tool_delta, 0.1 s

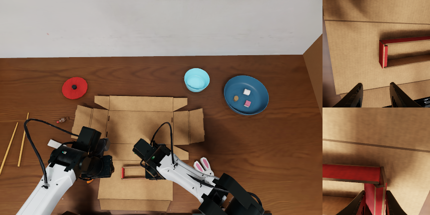R -3 870 106, -4 100 -3, 100 4 5, 20. L -182 792 105, 28 96 0, 96 -28 4, 27. Camera 896, 1 91 41, 100 -1 0

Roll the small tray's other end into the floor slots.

R509505502495502501495 L500500500500500500501
